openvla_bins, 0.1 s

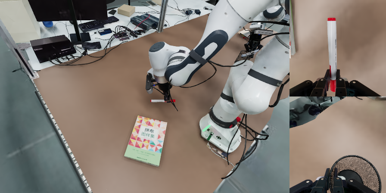R 800 -305 1179, -12 98 16, -99 -12 -2, 10. L 136 18 897, 25 64 73, 6 -76 65, 14. Camera 773, 8 -64 -76

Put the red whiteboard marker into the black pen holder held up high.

124 125 125 128 130 130 1 133 118 130 128 132 122 0
